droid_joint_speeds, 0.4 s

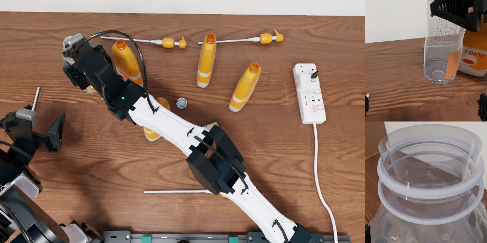R joints 53 150 134 1 10 2, 478 305 205, 72 64 -27, 67 -75 2, 69. L joints 45 86 24 38 60 20, 322 381 159, 94 -26 -20, -27 -96 1, 92. Camera 15 34 916, 36 -2 -93, 1 -100 2

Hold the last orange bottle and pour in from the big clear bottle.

[0.01, -0.01, -0.01, 0.02, 0.01, -0.01, 0.69, 0.00, 0.00, 0.00, -0.02, 0.00, 0.03, 0.00]
